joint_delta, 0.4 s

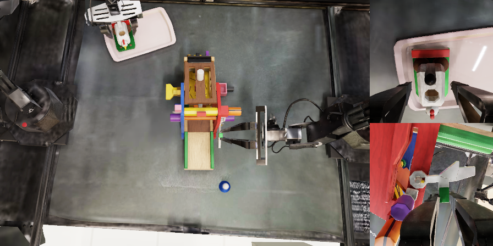R joints 19 5 62 -159 53 -24, -62 -67 119, -1 97 -25, -96 -7 -26, 10. L joints 52 11 26 1 53 -57, 268 255 40, 0 0 -100, 27 -96 0, 62. Camera -225 26 863, 25 2 -97, 5 -100 0

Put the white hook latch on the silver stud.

R555562488598575296495 L512499499502498495501
